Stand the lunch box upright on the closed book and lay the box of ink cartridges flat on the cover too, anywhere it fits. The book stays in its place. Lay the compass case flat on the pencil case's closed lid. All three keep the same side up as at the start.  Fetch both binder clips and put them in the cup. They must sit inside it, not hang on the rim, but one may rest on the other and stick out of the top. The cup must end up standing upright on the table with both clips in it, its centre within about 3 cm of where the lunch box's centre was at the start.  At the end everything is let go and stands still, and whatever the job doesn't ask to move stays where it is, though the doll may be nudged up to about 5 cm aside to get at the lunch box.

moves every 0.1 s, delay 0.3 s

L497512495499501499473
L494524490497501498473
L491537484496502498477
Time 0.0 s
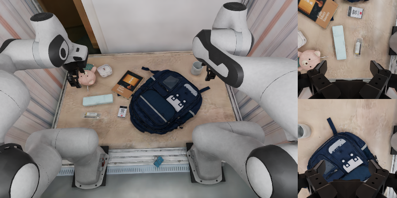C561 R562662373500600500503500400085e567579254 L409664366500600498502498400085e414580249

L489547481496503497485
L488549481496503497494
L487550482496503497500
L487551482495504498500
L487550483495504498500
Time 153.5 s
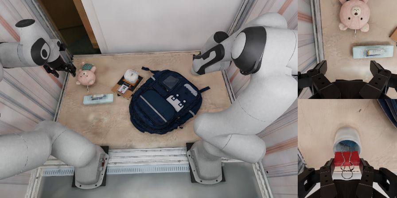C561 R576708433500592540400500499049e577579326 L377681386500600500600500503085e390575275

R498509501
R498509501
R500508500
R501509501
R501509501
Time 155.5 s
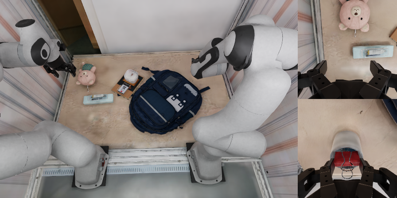C561 R575716434500591542400500499049e575582333 L377681386500600500600500503085e390575275

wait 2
R500500499500500500536
R500500499500500500536
R500500499500500500536
R500499500500500500529
R500499500500500500521
R500499500500500500512
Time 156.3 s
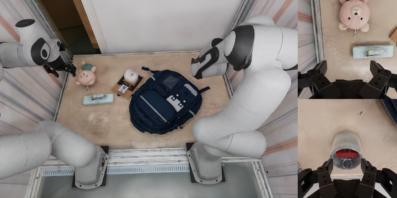C561 R575716433500591542400500499060e575582333 L377681386500600500600500503085e390575275

hold
hold
hold
hold
hold
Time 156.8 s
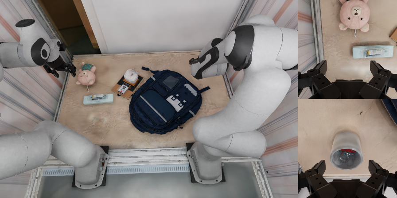C561 R575716433500591542400500499085e575582333 L377681386500600500600500503085e390575275

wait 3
R501500501498502500500
R501500503496503500500
R501503504495504500500
R500505505494504499500
R499506505495503500500
R499508505496503500500
R500511504497503500500
R501513504497503500500
R501516504497502500500
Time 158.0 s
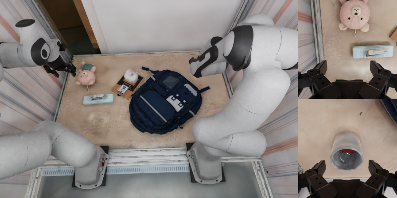C561 R575717433501592539400500501085e574582333 L377681386500600500600500503085e390575275

R500517505498502500500
R500516506
R500516507
R500515508
R500515508
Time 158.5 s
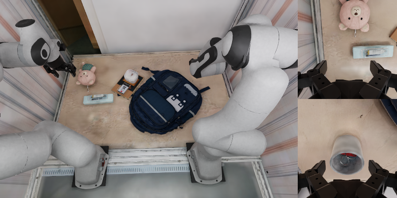C561 R575719433501593537400501501085e574583334 L377681386500600500600500503085e390575275

R500516508
R500516508
R500516509
R500513509
R500510509
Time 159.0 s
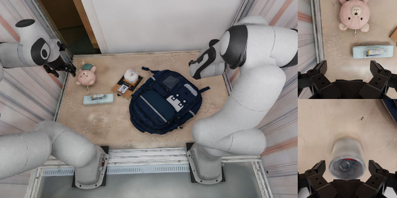C561 R576723432501593536400501501085e574585337 L377681386500600500600500503085e390575275

R500508508
R500506508
R500505506
R500504504
R500503502
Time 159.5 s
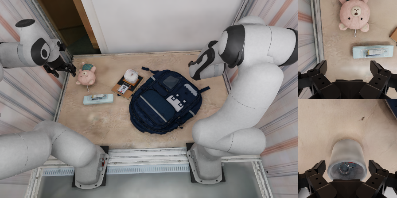C561 R576725433501593536400501502085e573586339 L377681386500600500600500503085e390575275

hold
hold
hold
hold
hold
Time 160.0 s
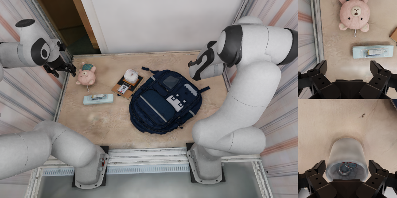C561 R575726435502593537400501503085e573588341 L377681386500600500600500503085e390575275

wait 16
R500500498500500500460
R500500499500500500460
R500500499500500500460
R500500500500500500460
R500500500500500500460
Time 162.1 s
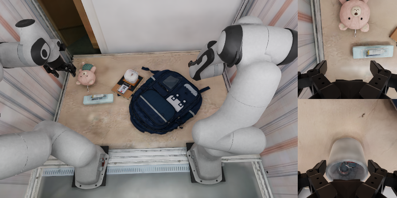C561 R575726434502593537400501503077e573587341 L377681386500600500600500503085e390575275

R500500500500500500460
R500500500500500500460
hold
hold
hold
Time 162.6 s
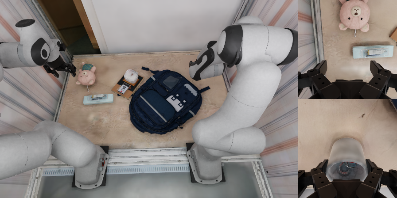C561 R575726434502593537400501503072e573587340 L377681386500600500600500503085e390575275

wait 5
R499490500
R498479500
R492462500499499500490
R487448500499498500490
R475438500499496500490
R465435498498493499490
R459445496498492499490
R458457495498492499490
R459467495498492499490
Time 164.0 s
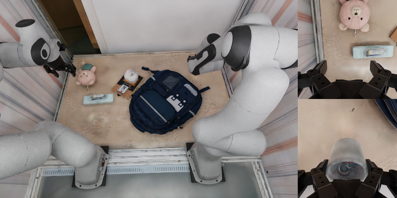C561 R570713436500593537400500500072e573582332 L377681386500600500600500503085e390575275

R473480496498494500490
R471484498498494500490
R467485500498493500490
R460483501498492500490
R466484503498494500490
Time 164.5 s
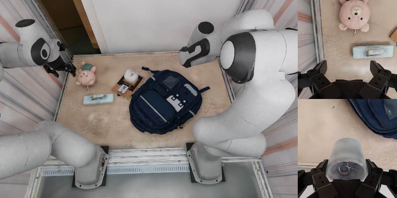C561 R555700435498593536400501492072e567576322 L377681386500600500600500503085e390575275

R463483505498493500490
R461484507498493501490
R455484508498493501490
R463487508499494501490
R461488508499494501490
